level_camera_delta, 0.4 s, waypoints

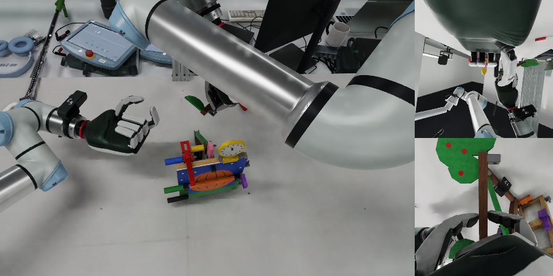R 44 574 468, -37 93 -3, 78 29 -55, 14, tips 24 113 201, 29 139 202, 11 102 144, -14 105 142, -31 108 141. L -127 524 419, 57 -81 13, 75 45 -48, 24, tips -29 101 209, -31 139 211, -15 98 148, 10 103 143, 26 109 141. Camera 804, 4 85 52, 100 -4 0

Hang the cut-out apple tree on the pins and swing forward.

R395428453495492518486t500500500i500500500 L500500500500500500506t500501500i500500500m500500500r500500500l500500500
